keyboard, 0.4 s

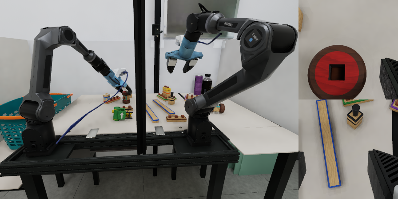R 141 82 722, -12 74 66, 99 0 17, 58. L -153 244 915, 46 74 49, 73 0 -69, 79. Camera 318, 0 31 95, 100 0 0

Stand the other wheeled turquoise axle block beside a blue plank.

L> x40
